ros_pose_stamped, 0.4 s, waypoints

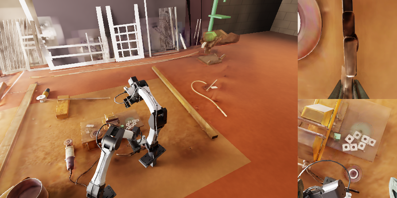R 272 -274 419, 49 0 -87, -1 -100 0, 98. L 151 -214 26, -9 -27 -96, -95 32 0, 13. Camera -492 291 1126, 59 -57 -58, -70 -72 0
right_pose: {position: {x: 0.2724, y: -0.2741, z: 0.4189}, orientation: {x: 0.968, y: -0.006, z: 0.251, w: 0.000}}
right_gripper: {position: 0.0982}
left_pose: {position: {x: 0.1510, y: -0.2140, z: 0.0264}, orientation: {x: 0.578, y: -0.804, z: 0.084, w: 0.114}}
left_gripper: {position: 0.0127}

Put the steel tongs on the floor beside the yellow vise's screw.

right_pose: {position: {x: 0.2724, y: -0.2741, z: 0.4190}, orientation: {x: 0.968, y: -0.007, z: 0.251, w: 0.000}}
left_pose: {position: {x: 0.1428, y: -0.1943, z: 0.0050}, orientation: {x: 0.584, y: -0.802, z: 0.051, w: 0.109}}
left_gripper: {position: 0.0005}
